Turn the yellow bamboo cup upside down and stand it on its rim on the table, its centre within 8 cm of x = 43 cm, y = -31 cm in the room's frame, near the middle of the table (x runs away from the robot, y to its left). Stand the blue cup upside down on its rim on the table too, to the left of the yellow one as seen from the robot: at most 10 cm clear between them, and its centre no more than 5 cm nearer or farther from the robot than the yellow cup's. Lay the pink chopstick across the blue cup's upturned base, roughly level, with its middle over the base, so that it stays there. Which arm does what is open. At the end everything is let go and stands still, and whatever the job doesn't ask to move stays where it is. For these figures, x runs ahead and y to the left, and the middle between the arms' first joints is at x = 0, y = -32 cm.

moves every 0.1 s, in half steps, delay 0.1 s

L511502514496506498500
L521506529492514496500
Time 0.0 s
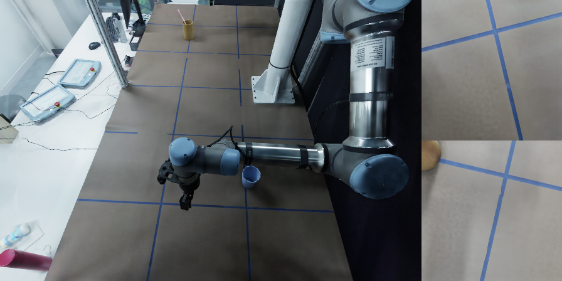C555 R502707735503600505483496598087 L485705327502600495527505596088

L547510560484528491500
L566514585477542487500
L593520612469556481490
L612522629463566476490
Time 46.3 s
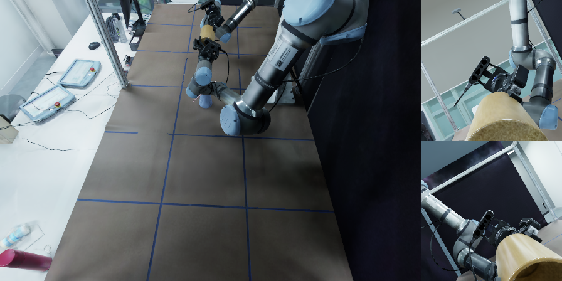C555 R506665556495500400413550504007 L497670540504500600589545497083

R502502498500500500529
R502502498500500498517
hold
hold
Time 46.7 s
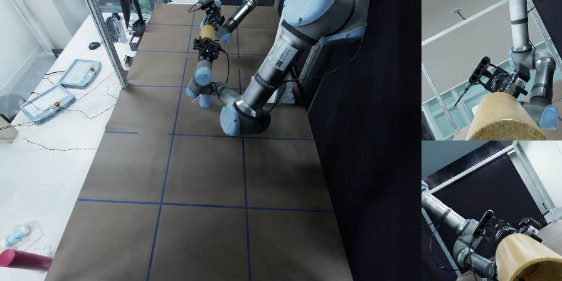C555 R506666556495500400413550504036 L497670540504500600589545497083

hold
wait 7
R499500522
R500500542
R502498586 L500506498494496496490
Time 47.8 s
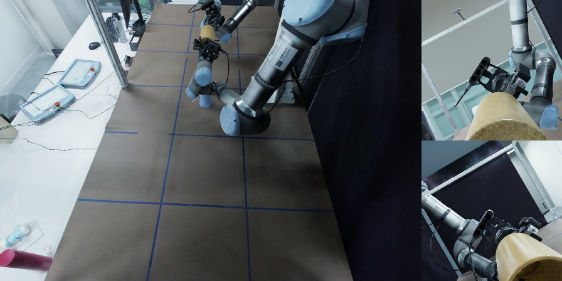C555 R506666556495500400414551504036 L497670540504500600589545497083

R504496624 L498514498486492493490
R505496664500500502512 L498532496469486485490
R507496692500500502512 L500548494455480478490
R507496710500500500540 L502566492441474471490
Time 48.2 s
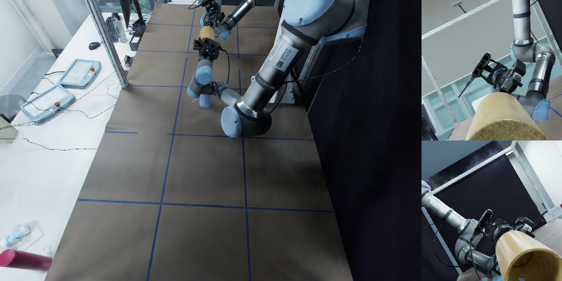C555 R506666569495500400414550504036 L496671540501506600590543497083

R508496722500500500540 L502576490430468467490
R507498712500500500540 L503584486422466463490
R507498700500500500539 L503588484418464462490
R507500660500500500525 L503590482414464460490
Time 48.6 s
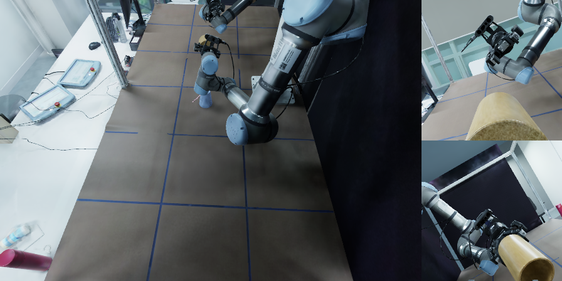C555 R507665595495500400414550504069 L496679539491533594595530499083

R506500626502500500512 L503592480414464460490
R504500582 L505592478414462460490
R502502550 L507590478414462462490
R501502528 L507586480414462464490
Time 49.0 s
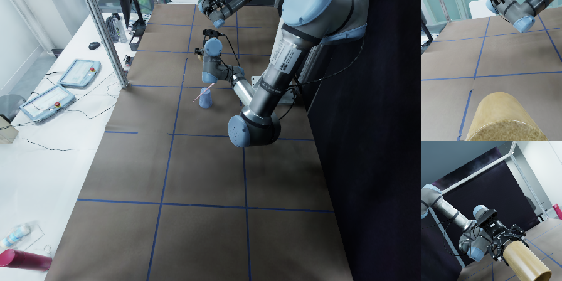C555 R508665612495500400414550504087 L495692537486569571599513507083

R501502514 L507584480412462464490
R500500508 L507582480412462464490
R500500504 L509582480412464464490
L509588482414464466490
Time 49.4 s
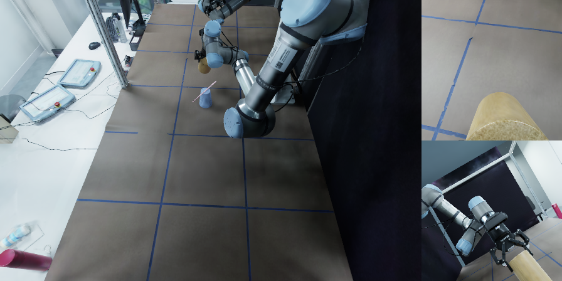C555 R508665613495500400414550504087 L495701536488589544598504519083

L507596482414464466490
L507608486433472475490
L508620490449480482490
L508610494469488489490
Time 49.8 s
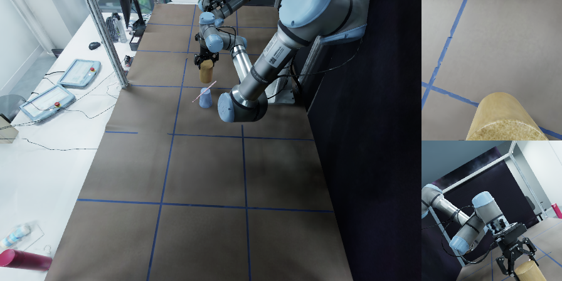C555 R508665613495501400414550505087 L495715533498600507594499534083

L506598496484494493490
L506574498492496496490
L504552500
L504534502
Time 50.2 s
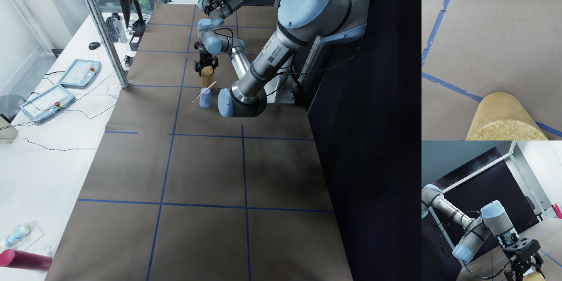C555 R508665613495501400414550505087 L496725533500600500593499536083

L504520502
L504512502500500500514
L502508500500500500505
L502506500500500500505
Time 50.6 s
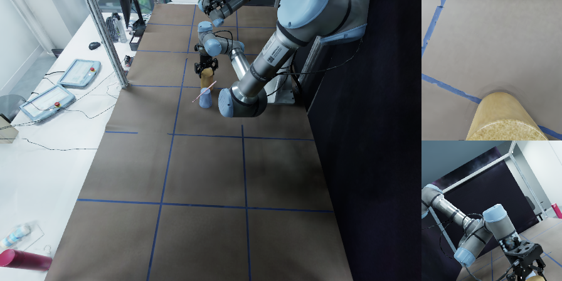C555 R508665613495501400414550505087 L496727533500600500593500537083

L502504500500500500505
L502504500500500500505
L502504498
hold
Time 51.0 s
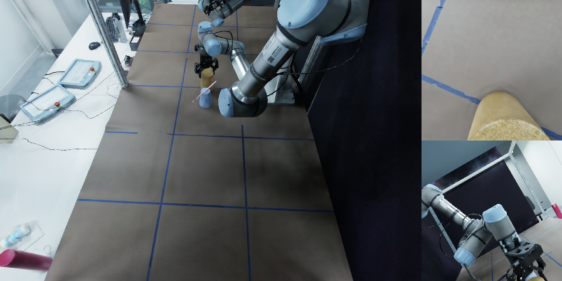C555 R508665613495501400414550505087 L496728533500600500593500537088

hold
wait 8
L500478502
L500458502
L500422500
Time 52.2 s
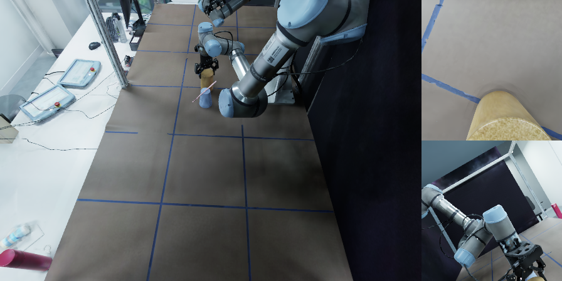C555 R508665613495501400414550505087 L496728532500600500593500537088

L498390500
L497356478
L496332456
L494330414
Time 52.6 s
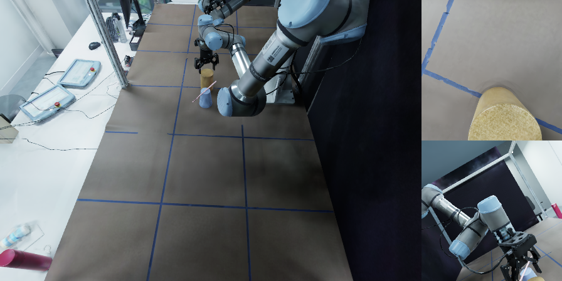C555 R508665613495501400414550505087 L496716532500600500593500537088

L493336380
L494356362
L494376356
L495402378
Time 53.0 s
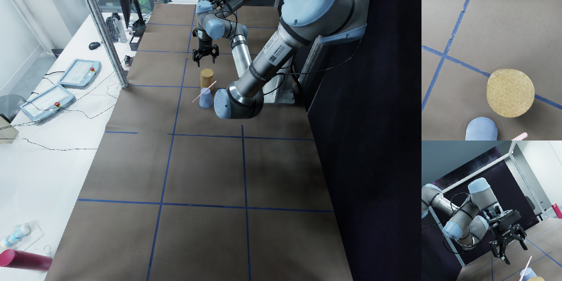C555 R508665613495501400414550505087 L495695518500600500593500537088

L496426402
L497452434
L498470460
L499484478
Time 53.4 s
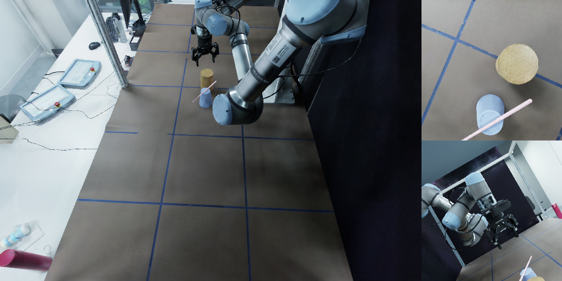C555 R508665613495501400414550505087 L495687508500600500593500537088

L499492488
L500496494
L498498496
hold
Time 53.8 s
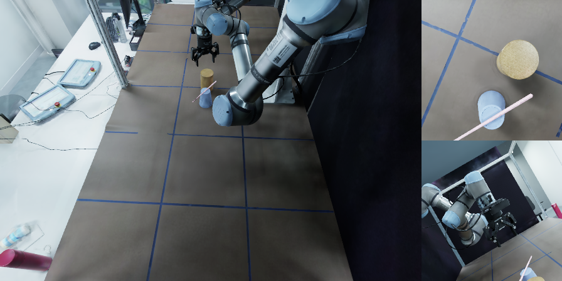C555 R508665613495501400414550505087 L495686506500600500593500537088

hold
hold
hold
hold
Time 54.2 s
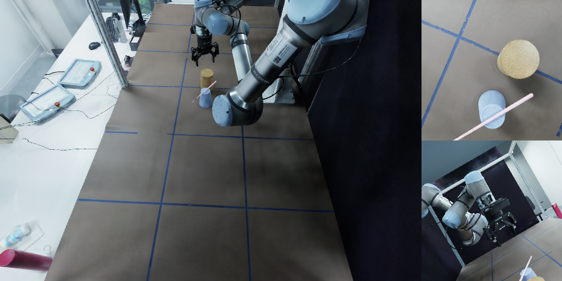C555 R508665613495501400414550505087 L495685505500600500593500537088

hold
hold
hold
hold
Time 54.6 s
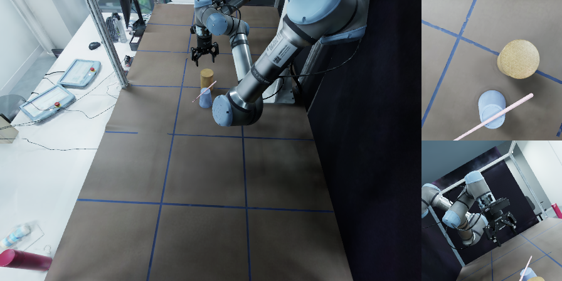C555 R508665613495501400414550505087 L495685505500600500593500537088

hold
hold
hold
hold
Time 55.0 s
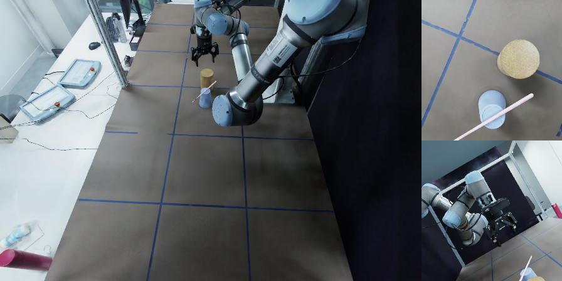C555 R508665613495501400414550505087 L495685505500600500593500537088

done
